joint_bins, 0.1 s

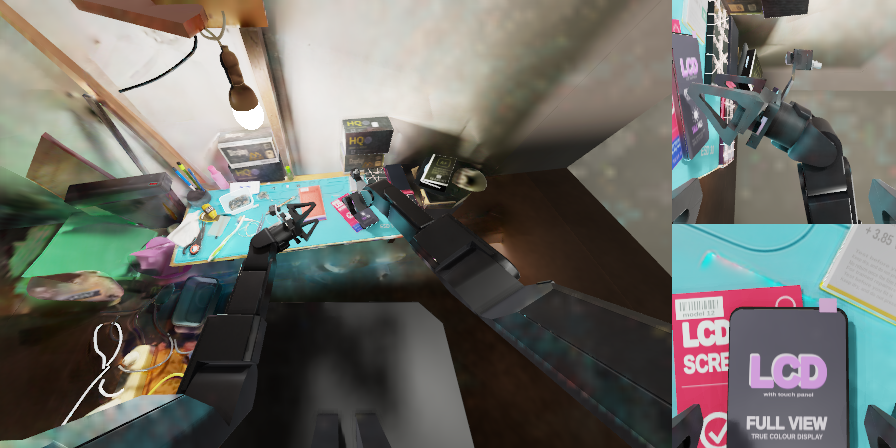R joints -33 7 39 -55 -24 4 50, 654 -60 46, 42 24 -87, 51 -86 0, 87. L joints 1 -4 -1 78 94 -11 -52, 535 93 146, 62 -78 0, 0 1 100, 91. Torso joints 260. Base. Camera 220 25 634, 50 0 -87, -1 -100 0

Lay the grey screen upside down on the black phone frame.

133 134 126 108 127 124 141 225 128 128 128 128 128 128 128 234 128 128 128 128
